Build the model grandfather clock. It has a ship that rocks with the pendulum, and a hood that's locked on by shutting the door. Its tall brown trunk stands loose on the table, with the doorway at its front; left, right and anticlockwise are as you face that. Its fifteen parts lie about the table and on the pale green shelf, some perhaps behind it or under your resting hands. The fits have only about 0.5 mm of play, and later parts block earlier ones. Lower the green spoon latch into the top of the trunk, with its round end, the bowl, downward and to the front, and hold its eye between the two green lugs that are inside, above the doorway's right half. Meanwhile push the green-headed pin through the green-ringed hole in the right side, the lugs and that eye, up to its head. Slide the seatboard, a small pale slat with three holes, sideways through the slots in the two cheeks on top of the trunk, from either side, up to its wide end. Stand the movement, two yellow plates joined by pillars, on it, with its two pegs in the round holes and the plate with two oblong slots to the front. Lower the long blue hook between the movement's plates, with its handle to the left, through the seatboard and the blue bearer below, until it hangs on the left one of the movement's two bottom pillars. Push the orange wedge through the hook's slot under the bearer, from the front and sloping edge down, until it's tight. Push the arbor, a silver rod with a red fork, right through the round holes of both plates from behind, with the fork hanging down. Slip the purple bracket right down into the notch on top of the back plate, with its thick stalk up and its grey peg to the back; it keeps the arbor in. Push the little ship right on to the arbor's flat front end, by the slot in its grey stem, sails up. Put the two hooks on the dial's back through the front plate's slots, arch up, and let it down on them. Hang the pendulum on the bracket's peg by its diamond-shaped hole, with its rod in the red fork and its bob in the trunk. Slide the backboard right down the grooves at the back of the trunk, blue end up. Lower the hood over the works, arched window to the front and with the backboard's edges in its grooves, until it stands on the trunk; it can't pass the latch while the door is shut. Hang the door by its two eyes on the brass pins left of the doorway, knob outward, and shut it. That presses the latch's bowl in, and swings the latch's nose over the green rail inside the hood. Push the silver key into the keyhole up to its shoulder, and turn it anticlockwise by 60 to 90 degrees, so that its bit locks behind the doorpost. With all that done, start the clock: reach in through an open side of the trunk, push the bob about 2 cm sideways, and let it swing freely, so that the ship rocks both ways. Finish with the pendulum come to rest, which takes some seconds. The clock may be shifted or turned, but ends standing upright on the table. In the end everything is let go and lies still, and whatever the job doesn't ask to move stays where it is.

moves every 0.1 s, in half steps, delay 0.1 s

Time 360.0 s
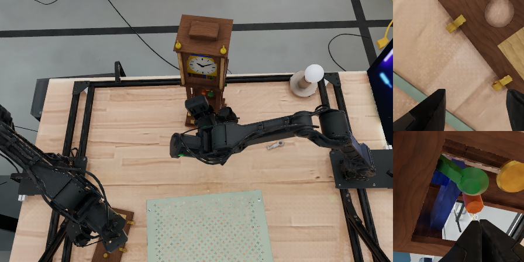C566 R495703364486520597535593486000 L432730278515596478446527580035

L475534460508508516500
L471540454510510519500
L480526468508506512500
L484522476507504509500
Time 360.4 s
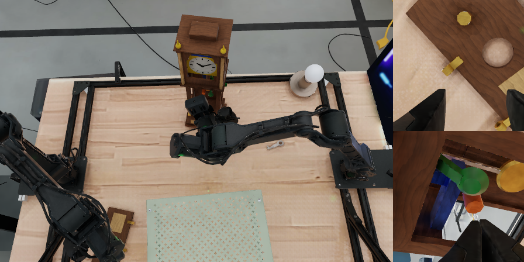C566 R495703364486520597535593486000 L428736271504598483448517584035

L483522478505504509500
L482524482505504509500
L485518483504504506500
L488514487504502506500
